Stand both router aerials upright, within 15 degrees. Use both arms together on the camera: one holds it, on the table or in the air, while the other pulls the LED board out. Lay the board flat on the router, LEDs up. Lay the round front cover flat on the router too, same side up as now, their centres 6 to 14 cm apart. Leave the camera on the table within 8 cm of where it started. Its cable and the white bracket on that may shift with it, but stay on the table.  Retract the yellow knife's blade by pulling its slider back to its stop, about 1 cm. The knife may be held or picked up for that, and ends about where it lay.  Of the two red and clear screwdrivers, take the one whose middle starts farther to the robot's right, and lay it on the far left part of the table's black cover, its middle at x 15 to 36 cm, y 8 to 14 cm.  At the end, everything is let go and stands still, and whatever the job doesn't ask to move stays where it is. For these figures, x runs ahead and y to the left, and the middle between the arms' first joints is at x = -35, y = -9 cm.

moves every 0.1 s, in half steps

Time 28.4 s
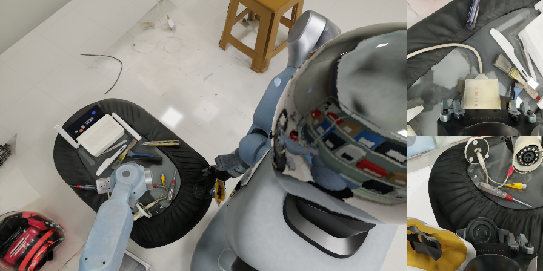C565 R495758317445581481467499594058e578652399 L437753330481592534486463592062e438667216

R507508500499500496490 L500500500500500500488
R507508500500500497490 L500500500498500501488
R507510500500500497490 L502500499498500501488
R507488500 L500488500
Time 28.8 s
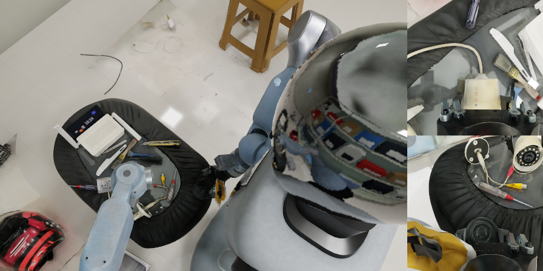C565 R496758316445582481467500594057e578652399 L437753330481592534486463592062e438667217

R507466500 L499474498
R493446510 L498464501
R483446514 L497466502
R483460514 L498476501
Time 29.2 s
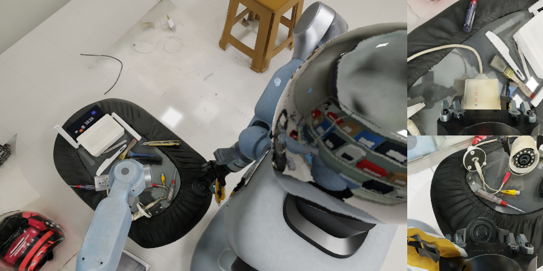C565 R495749318446582481467500594057e581647400 L437748329481592534486464592062e437665216

R487470512 L498482501
R486474515 L500484500
R484476516 L498486501
R487480512 L498488501
